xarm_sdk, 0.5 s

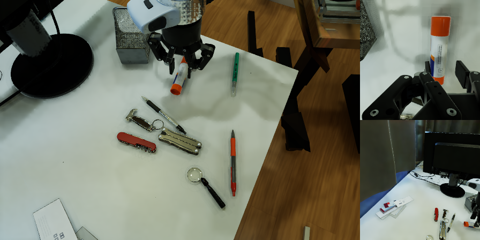R 428 -425 49, 1 0 -100, 21 98 1, 40. Camera 811 -398 544, -46 -4 -89, -8 100 0
arm.set_servo_cartesian([428.1, -424.5, 48.6, 179.7, 0.4, 167.6])
arm.set_gripper_position(390)

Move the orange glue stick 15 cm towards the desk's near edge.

arm.set_servo_cartesian([429.9, -426.6, 26.8, 180.2, -0.1, 167.1])
arm.set_gripper_position(395)
